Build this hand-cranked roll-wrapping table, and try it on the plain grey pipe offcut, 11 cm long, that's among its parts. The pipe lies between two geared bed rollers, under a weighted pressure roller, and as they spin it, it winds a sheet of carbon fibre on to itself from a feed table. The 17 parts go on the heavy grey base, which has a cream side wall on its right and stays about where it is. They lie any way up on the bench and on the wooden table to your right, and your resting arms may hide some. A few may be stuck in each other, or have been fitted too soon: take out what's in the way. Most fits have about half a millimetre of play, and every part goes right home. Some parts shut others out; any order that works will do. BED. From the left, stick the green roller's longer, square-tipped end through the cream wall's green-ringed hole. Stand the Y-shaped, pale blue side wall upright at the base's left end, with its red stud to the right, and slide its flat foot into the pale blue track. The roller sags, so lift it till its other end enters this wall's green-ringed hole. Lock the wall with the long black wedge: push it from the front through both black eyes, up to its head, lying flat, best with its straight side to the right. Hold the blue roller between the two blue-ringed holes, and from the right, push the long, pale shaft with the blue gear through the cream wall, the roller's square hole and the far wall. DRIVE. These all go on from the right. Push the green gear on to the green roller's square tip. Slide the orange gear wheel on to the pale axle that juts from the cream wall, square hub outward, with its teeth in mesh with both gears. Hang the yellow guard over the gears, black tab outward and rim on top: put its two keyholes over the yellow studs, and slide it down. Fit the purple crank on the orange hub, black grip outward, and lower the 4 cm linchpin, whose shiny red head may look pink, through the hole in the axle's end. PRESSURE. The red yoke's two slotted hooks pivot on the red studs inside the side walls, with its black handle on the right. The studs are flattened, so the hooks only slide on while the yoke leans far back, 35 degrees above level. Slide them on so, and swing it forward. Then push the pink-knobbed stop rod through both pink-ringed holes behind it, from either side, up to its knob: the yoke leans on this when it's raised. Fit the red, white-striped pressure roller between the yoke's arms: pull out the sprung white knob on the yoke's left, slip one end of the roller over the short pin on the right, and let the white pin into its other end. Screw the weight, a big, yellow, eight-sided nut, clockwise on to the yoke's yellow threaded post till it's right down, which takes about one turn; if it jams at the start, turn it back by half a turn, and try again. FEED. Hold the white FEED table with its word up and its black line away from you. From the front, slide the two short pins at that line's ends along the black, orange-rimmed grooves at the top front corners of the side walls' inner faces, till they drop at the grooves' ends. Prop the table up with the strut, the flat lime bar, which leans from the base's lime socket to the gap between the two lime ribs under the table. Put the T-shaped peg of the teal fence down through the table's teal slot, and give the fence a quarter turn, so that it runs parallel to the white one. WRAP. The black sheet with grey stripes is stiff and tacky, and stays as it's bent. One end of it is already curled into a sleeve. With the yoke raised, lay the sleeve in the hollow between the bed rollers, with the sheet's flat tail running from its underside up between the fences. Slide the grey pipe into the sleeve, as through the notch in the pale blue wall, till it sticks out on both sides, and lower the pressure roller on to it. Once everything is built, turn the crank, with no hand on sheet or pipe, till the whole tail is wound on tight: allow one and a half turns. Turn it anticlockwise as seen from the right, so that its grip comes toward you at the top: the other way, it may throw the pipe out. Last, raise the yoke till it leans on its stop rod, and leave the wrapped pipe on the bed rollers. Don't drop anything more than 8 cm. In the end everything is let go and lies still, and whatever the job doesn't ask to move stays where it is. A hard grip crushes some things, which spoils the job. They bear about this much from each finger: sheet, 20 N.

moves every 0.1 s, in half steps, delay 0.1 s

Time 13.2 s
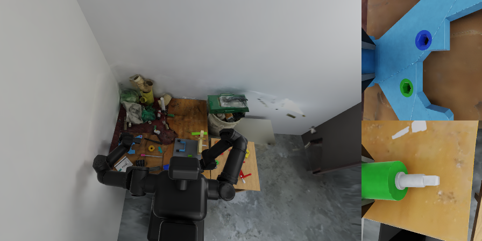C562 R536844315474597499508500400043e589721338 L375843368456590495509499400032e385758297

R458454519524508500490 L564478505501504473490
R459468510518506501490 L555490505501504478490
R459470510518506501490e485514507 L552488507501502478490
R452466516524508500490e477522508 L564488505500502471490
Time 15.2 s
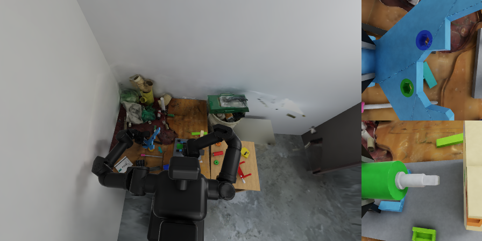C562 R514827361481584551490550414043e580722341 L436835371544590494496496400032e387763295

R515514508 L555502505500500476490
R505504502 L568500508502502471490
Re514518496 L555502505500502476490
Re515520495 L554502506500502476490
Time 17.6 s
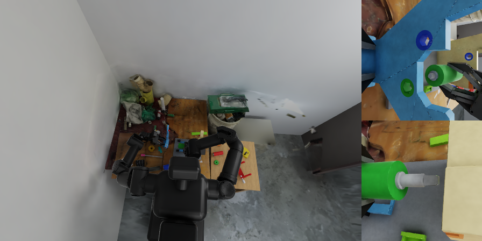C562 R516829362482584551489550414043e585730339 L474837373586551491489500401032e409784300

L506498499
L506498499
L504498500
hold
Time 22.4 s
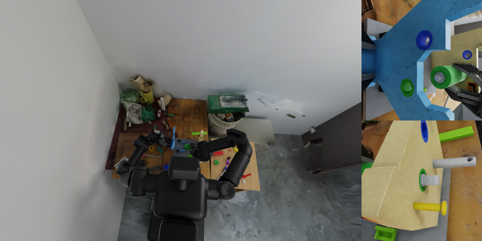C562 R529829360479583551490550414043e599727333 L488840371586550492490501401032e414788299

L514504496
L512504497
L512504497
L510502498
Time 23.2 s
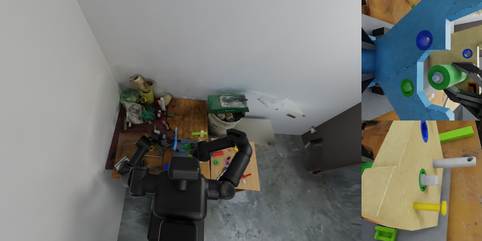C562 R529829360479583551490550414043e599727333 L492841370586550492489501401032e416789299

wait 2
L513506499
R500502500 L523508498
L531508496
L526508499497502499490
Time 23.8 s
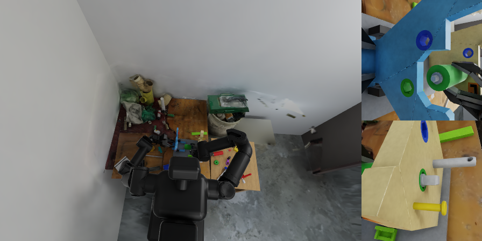C562 R529829360479583551490550414043e599727333 L495842370586550492489501401032e418790299

L520506500
L513504500
L513504499
L513502499
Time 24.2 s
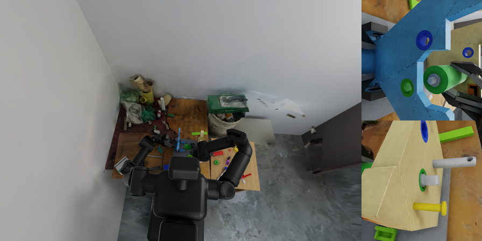C562 R529829360479583551489550414043e599727333 L499843370586550490489500401032e420790300

L513500499
L508500498
L508500498
L511500499
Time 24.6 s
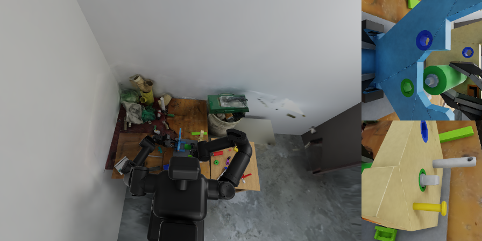C562 R529829360479583551489550414043e599727333 L500843370586550490489500401032e421791300

L514500498
L508500498
hold
hold
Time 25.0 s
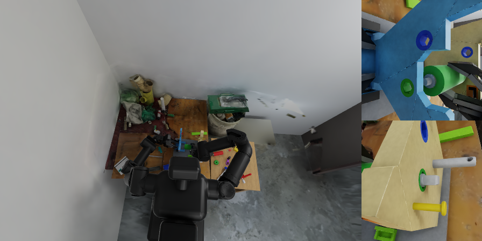C562 R529829360479583551489550414043e599727333 L502843370586550490489500401032e421791300

hold
L513500499
L522500496
L527500496
L522500496
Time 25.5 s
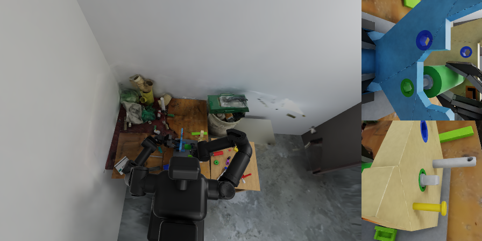C562 R529829360479583551489550414043e599727333 L505843369586550490489500401032e423792300

L514500498
L511500499
L513500499
L513500499
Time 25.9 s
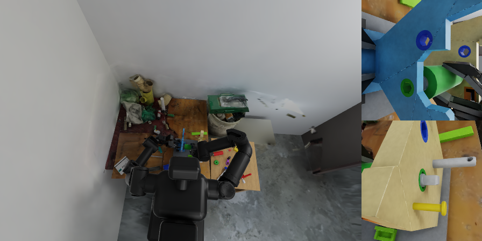C562 R529829360479583551489550414043e599727333 L508843369586550490489500401032e424792301

L513500499
L512500497
L514500498
L519500498
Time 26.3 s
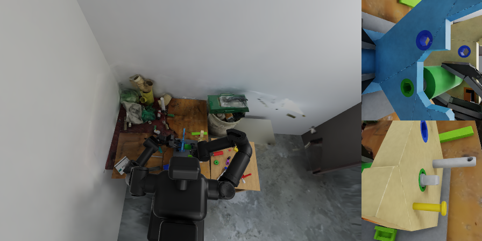C562 R529829360479583551490550414043e599727333 L509843369586550490489500401032e424792301

L516500497
L508500498
L505500497
L505500497
L505500497
L506500499
L506500499
L505500497
L505500497
L505500497
L506500499
L506500499
L505500497
L505500497
R500500500500500500514 L502500499500500500514
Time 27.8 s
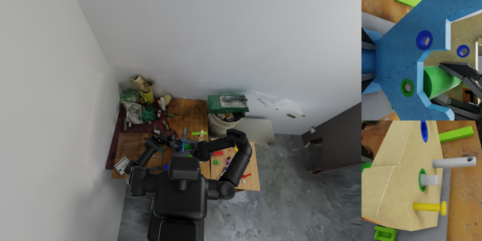C562 R529829360479583551490550414043e599727333 L510843369586550490489500401032e425793301

R499500498500500500511 L500500500500500500506
R497500499500500500508
R496498500
R496496502
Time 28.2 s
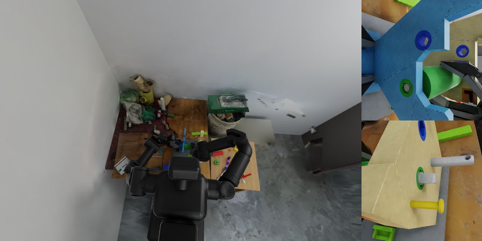C562 R530829360480583551489550414053e599728333 L510843369586550490489500401038e424792301

R496496502
L473486504
L447472505
L455478508503500501500
R506474484 L473490504515504504500
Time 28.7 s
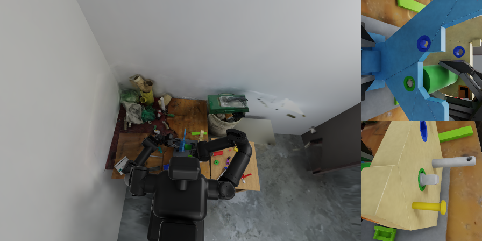C562 R529829360479583551489550414053e599727333 L503839370586550491488501401038e421791300

R512450468 L478490499528510507500
R509460481 L480494500520508504500
R509460482499504503500 L488498499520508504500
R518450472495508503500 L491502500530510508500
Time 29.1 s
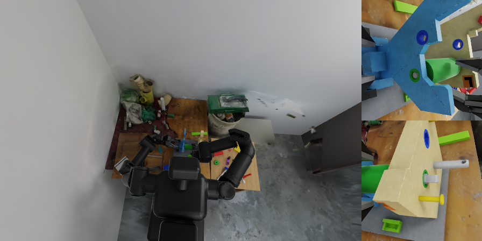C562 R531821354480584550488549414053e602723331 L501838370584554494482517403038e417790299

R512462483 L494502496520508506500
R514474496494514505500 L493502494520508504526
R523476492484528508500 L492502497529512506526
R525472497482532508500e524472480 L490502493533514509517
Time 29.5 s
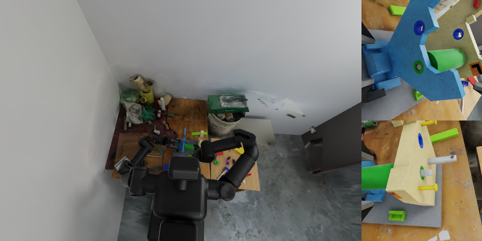C562 R535815349483588545477541412053e607718328 L499838370581558499474535410060e415788298

R524472500484532508500e519470480 L490500493535514508500
R526474499483532506500 L491500491534516506500
R524476500481532507500 L490502489531518505500
R524474500482532508500 L490500489533518505500
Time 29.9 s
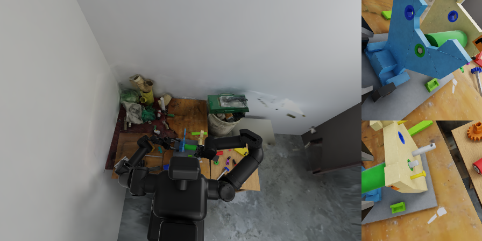C562 R540810347488593535455526414053e612714323 L498837368579561505462555425063e411786298

R524474500482532508500 L490500489533518505500
R524476500482532508500 L491500486531518505500
R524478500482532508500 L492500484531520505500
R525482497481532507500 L492500482530522504500
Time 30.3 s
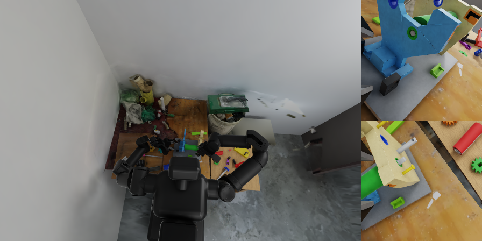C562 R544805345489597523436510424053e616711319 L497837366578562510451569447063e408784298

R525484497481532507500 L489500481530522504500
R526488499481532507500 L487498482530522504500
R526490499481534507500 L488498479529524504500
R525494497483534506500 L485498478529524504500
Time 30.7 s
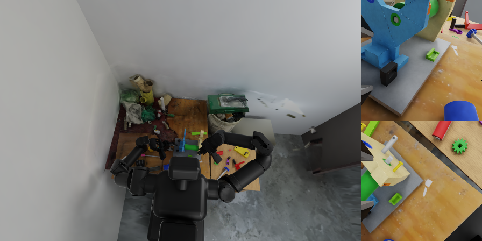C562 R548802344487599511420496441053e620711314 L495837362578562510443577473063e405782298

R525498497484534508500 L484496479529526504500
R522500496484530508500 L484498479525524506500
R520500500485526505500e510496484 L485496483520520504500
R516502501488522503500e506494489 L489496485517518503500
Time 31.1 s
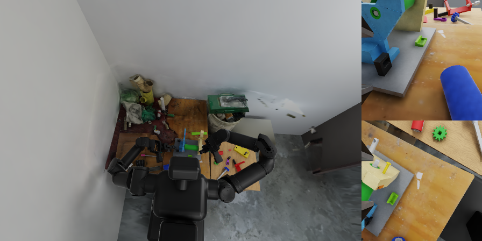C562 R552801342484599501410485460053e623711310 L492837357578562507438578497063e401779298

R514502502493518503500 L489498490514514502500
R511502499493514503500 L491496491510510502500
R509500500493512503500 L491498491508510503500
R510500502495512503500 L491498491508510503500
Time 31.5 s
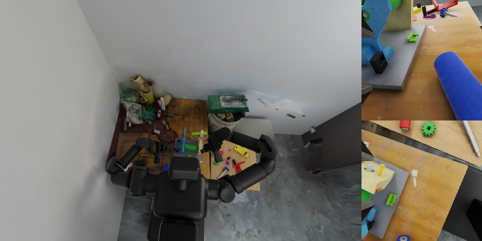C562 R554801342481598497406481470053e624711308 L491836354578563505437577509063e400777298

R512502501495512503500 L492498493510508502500
R509502500495512503500 L494500492509508500500
R507502501496508500500 L495500494504506500500
R505502502 L496500500
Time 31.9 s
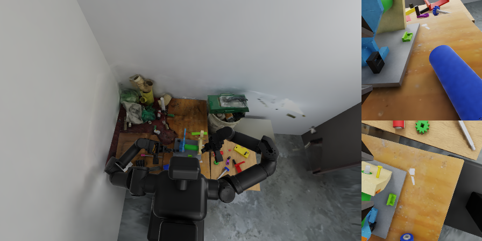C562 R555801342479598495405479477053e625712307 L490836353578563504437576517063e398776298

hold
hold
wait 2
R509500500493514503500 L491500486511512504500
R517500499485528507500 L484500474520524506500
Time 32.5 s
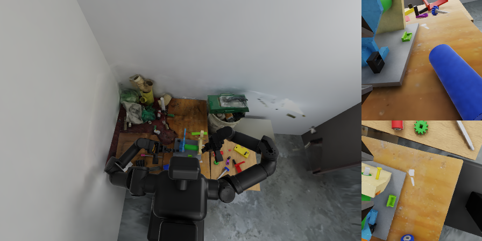C562 R555801342478597493404478482053e626712306 L489836353577564503437575522063e398775298

R524502500484534508500 L489496467522530505500
R524502500482534508500 L493496466523530507500
R523502502482534508500 L502496466523530507500
R524502504484534508500 L507496464521532508500
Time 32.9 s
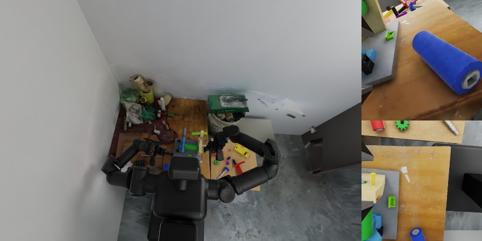C562 R560801342470595487405471509053e628714302 L487836346574568498441565547063e395772298

R525502502483532506500 L515496462519532509500
R525502502481532507500 L521494464520532510500
R525502502482534508500 L521494464518532511500
R528504503484534508500 L522492466518532511500
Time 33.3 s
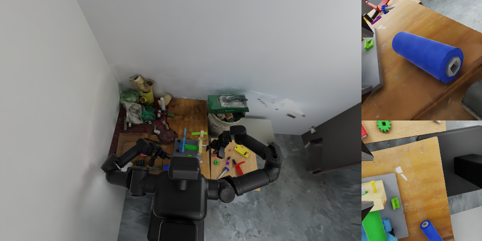C562 R565801342460590483413469538053e631717297 L489836338565575491451551571063e395771301

R528504503484534508500 L518494467517532514500
R528502503484534508500 L514494469517532517500
R530502504484534508500 L512492474515532517500
R531502505485534509500 L512492474515530517500
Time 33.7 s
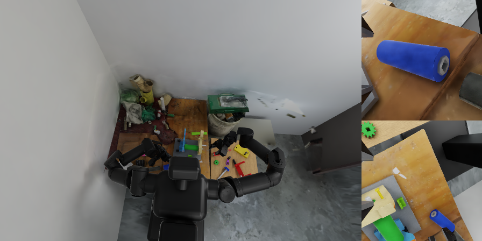C562 R569801343452586483425470559053e633719291 L491836332554583487461539584063e399772306

R534502506485536509500 L511494477517530518500
R536504506484536508500 L510494473517532518500e528492551
R536504506485534509500 L508494485509518509500e510480541
R536502506485534509500 L503496497503506501500
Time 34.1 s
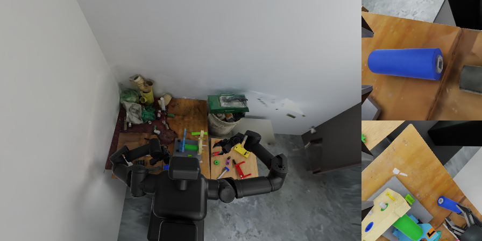C562 R576801345442580487444473579053e635722284 L493835327542590486474526593063e403772313

R537504505485534509500
R537504505487534510500
R540506506487536510500 Le495478518
R541506503485536511500 Le492474521
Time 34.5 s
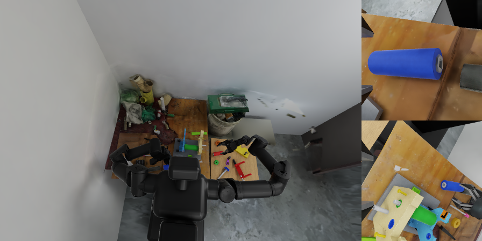C562 R583801346434575495468478592053e637725278 L493835327542589486474526593063e403770315

R543506502485534511500 L495502504
R544508504487534510500
R544508504487536510500
R543506502485536511500 Le495478518
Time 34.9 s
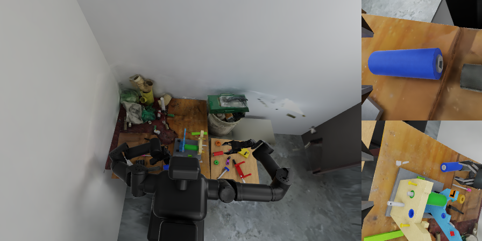C562 R592802348428569505494486599053e637728271 L492835328542590487474526593063e402768317

R524504500492520506500 Le496476520
R521504501494516505500 L495502503
R523502502492520506500
R529504500492522506500
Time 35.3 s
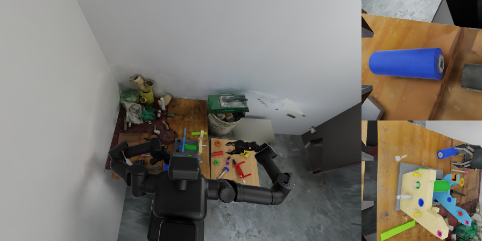C562 R597802348426566512510493599053e637729267 L492835328542590487474526593063e402766319

R516502501497512503500
R512502503496510502500 Le498482514
R512502503495512504500 Le498482514
R513500500497512503500 L496500502
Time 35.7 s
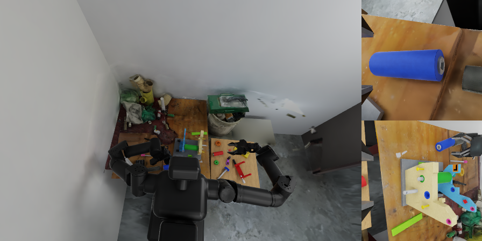C562 R600803349425564517519497598053e637730264 L492835328542590487474526593063e401764320

R513502500496510502500
R512500501497510503500
R510500502497510503500
R512502501497510503500
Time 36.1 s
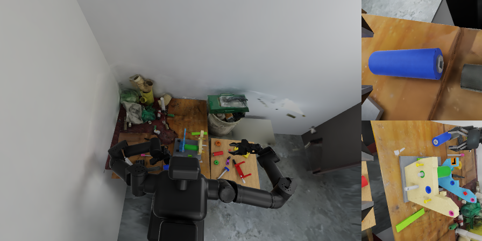C562 R603803349425563520526500596053e637731262 L492835328542590487474526593063e401763320

R507500501
R504500500 Le500490509
Le502492508
hold
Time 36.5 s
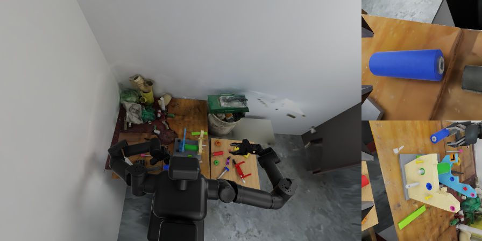C562 R604803349425563522528500596053e637731261 L492835328542590487474526593063e401762321

hold
hold
hold
hold
hold
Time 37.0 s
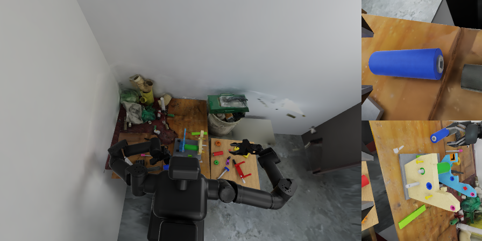C562 R604803349425563522529500596053e637731261 L492835328542590487474526593063e400762321

hold
L475514494
L455526488501498497500
L450526479
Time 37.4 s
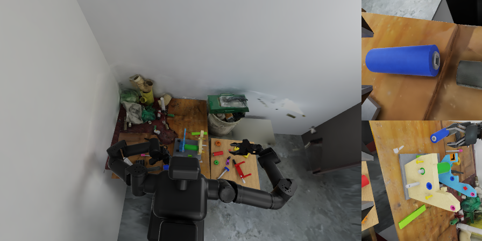C562 R604803349425563522529501596053e637731261 L488837328543590488474525593063e398761319

L474514481
L499518489
L514524491
L515526489
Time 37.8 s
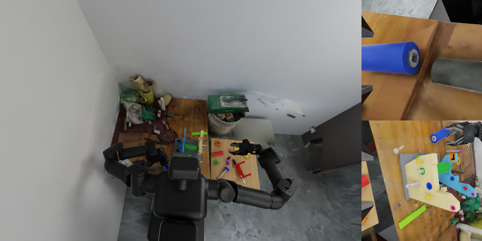C562 R604803349425563522529501596053e637731261 L485842326543590488473525593063e395760315

L512520492
L509516496
L507512497
L507510497
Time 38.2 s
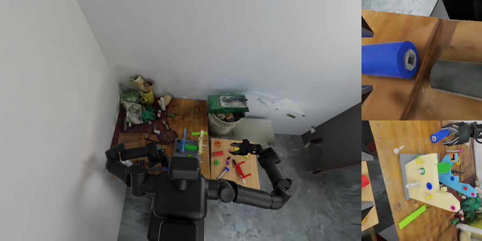C562 R604803349425563522529501596053e637731261 L487845325543590488473526593063e396762315

L507510497
L507512497
L507512497
L507510497
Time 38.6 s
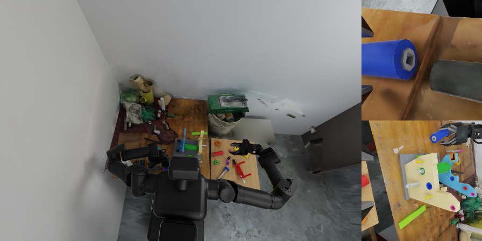C562 R604803349425563522529501596053e637731261 L488847325543590488473526593063e397763315

L504504498499500498464
L501502497499500498463
L499500498500500500475
L498502501501500502484
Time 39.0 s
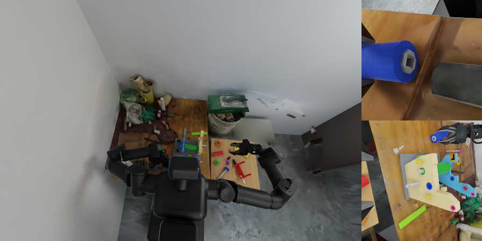C562 R604803349425563522529501596053e637731261 L489847324544589487474527593044e398764315

L498502501501500502484
L498502501500500500484
hold
hold
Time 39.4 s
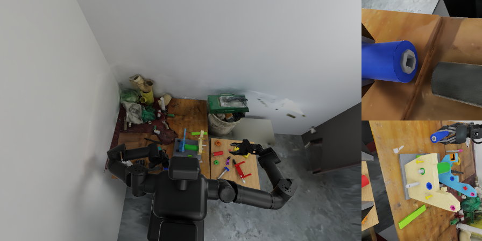C562 R604803349425563522529501596053e637731261 L489847324544589487474527593044e398764315

hold
hold
R503526483498490492511 L501482502
R506550464498480486511 L502462504
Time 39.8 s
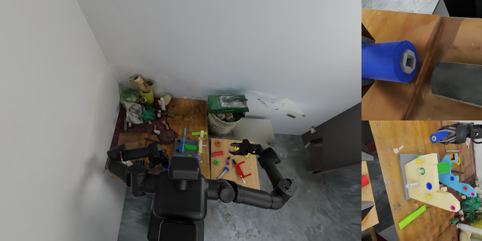C562 R604804348426564520526500597057e637731262 L488847324543589487473526593044e398763316

R506552464496480486507 L506456504
R506550466496480486500 L520448515503504497490
R506552464496478486500 L529438524502506495490
R504550465497480488500 L536436530503506492490
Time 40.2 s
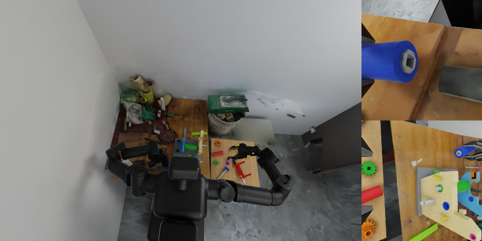C562 R605815341430571508511500599063e637730267 L490838326543589487475526593044e398762318

R503546468497480488500 L535436528502506495490
R500544471495478489500 L537434527502508495490
R499540474495478489500 L538434533503508492490
R500538476495476489500 L536436530502506495490
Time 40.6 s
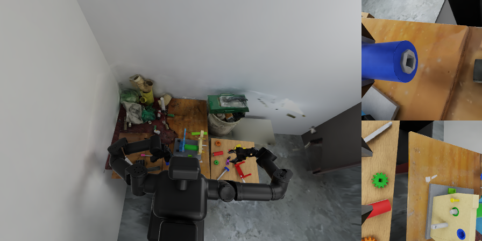C562 R605823335436577496496501600063e637729275 L496826332545588485480526594044e403759325

R500536476495476489500 L536434530502506495490
R499536478495476489500 L536434530502508495490e525462544
R500534480495478489500 L534434531502508495490e526454545
R502534481497476488500 L534434531503508497490
